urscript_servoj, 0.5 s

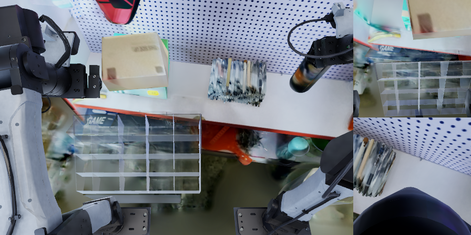R joints -23 103 109 -72 -16 -29, 401 -343 262, 48 11 -87, 18 -98 -2, 69. L joints 12 77 99 -83 6 11, 280 270 320, 48 -1 -88, -1 -100 1, 98. Camera -30 34 798, 42 1 -91, 0 -100 -2
servoj([-0.3932, 1.7956, 1.9105, -1.2496, -0.2840, -0.5049]) # right
rq_move(76) # right
servoj([0.2096, 1.3471, 1.7208, -1.4528, 0.1134, 0.1948]) # left
rq_move(0) # left

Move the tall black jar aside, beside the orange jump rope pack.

servoj([-0.5286, 1.8813, 1.9490, -1.2060, -0.2771, -0.5166]) # right
rq_move(103) # right
